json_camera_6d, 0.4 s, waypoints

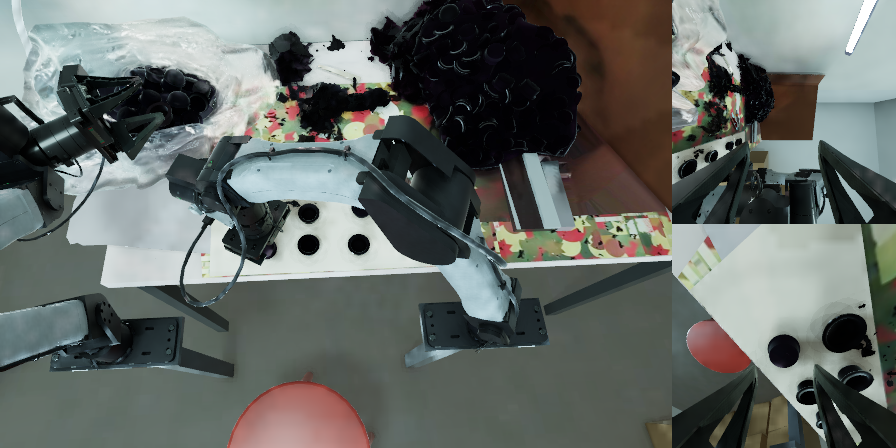R -126 32 720, 2 40 92, 43 -83 35, 59. L -281 -177 593, 84 -50 22, -1 -41 -91, 73. Camera 719, 0 -39 -92
{"right": {"position": [-0.126, 0.032, 0.720], "rotation": [-0.905, -0.383, 0.186, 0.425, -0.834, 0.353], "gripper": 0.059}, "left": {"position": [-0.281, -0.177, 0.593], "rotation": [-0.548, -0.760, 0.350, -0.011, -0.412, -0.911], "gripper": 0.073}}

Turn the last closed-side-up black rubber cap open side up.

{"right": {"position": [-0.130, 0.040, 0.741], "rotation": [-0.904, -0.384, 0.186, 0.426, -0.834, 0.351], "gripper": 0.060}, "left": {"position": [-0.281, -0.177, 0.593], "rotation": [-0.548, -0.760, 0.350, -0.010, -0.412, -0.911], "gripper": 0.074}}
